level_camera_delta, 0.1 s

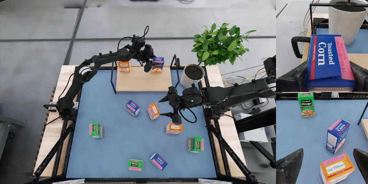R 120 695 226, -84 55 -2, -1 2 100, 65. L 127 772 578, 91 42 0, 0 -2 -100, 39. Camera 920, 0 91 41, 100 0 0

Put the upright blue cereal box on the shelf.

R500500500500500500501 L500503500499500502493
